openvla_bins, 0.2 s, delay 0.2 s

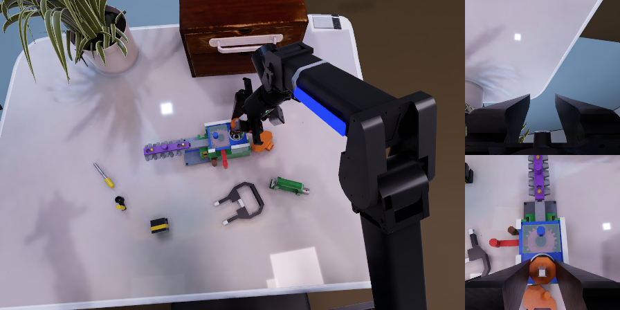R 7 -81 656, -50 32 81, -12 -95 30, 30. L -609 -87 598, -33 -16 93, -91 32 -27, 36. Camera 759, -2 -30 -95

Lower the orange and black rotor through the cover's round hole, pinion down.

128 128 130 128 128 128 50 128 128 128 128 128 128 103
